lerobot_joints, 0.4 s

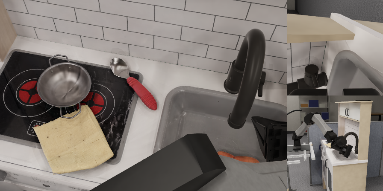R joints -54 142 102 -16 -52 35, 423 -328 93, 84 18 -51, -47 -20 -86, 0. Camera 98 -205 632, 52 12 -85, 23 -97 0
{"j1.pos": -54.0, "j2.pos": 141.6, "j3.pos": 102.1, "j4.pos": -16.0, "j5.pos": -52.2, "j6.pos": 35.4, "grip.pos": 0}

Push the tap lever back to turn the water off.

{"j1.pos": -50.6, "j2.pos": 141.3, "j3.pos": 100.8, "j4.pos": -9.4, "j5.pos": -43.9, "j6.pos": 49.6, "grip.pos": 0}
